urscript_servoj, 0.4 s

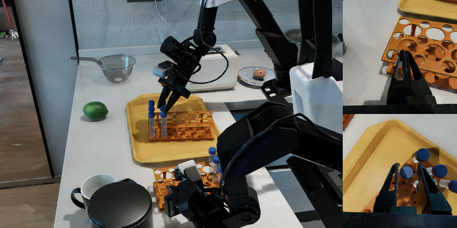R joints 15 112 -50 -28 12 -20, 425 -180 130, 52 40 -75, 61 -79 0, 25. L joints -9 140 -52 -69 -52 34, 430 120 67, 38 -88 -30, -92 -39 -4, 0. Camera 491 745 658, -8 -85 -51, -100 10 0
servoj([0.2618, 1.9568, -0.8744, -0.4935, 0.2122, -0.3560]) # right
rq_move(192) # right
servoj([-0.1536, 2.4394, -0.9143, -1.2109, -0.9022, 0.5925]) # left
rq_move(255) # left

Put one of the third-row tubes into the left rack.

servoj([0.2575, 2.0105, -0.8558, -0.5588, 0.2153, -0.3571]) # right
rq_move(197) # right
servoj([-0.1503, 2.4581, -0.9064, -1.1865, -0.8914, 0.5892]) # left
